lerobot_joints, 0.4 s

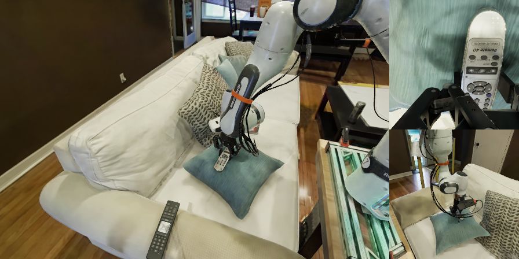R joints -16 47 1 -125 14 172 -109, 488 -144 157, 1 3 -100, -98 19 0, 46. Camera 351 552 844, 31 -73 -60, -92 -38 -1
{"j1.pos": -16.2, "j2.pos": 47.4, "j3.pos": 0.9, "j4.pos": -124.5, "j5.pos": 13.8, "j6.pos": 172.2, "j7.pos": -108.8, "grip.pos": 54}

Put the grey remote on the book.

{"j1.pos": -17.1, "j2.pos": 47.4, "j3.pos": 1.4, "j4.pos": -124.9, "j5.pos": 13.8, "j6.pos": 172.2, "j7.pos": -109.4, "grip.pos": 7}
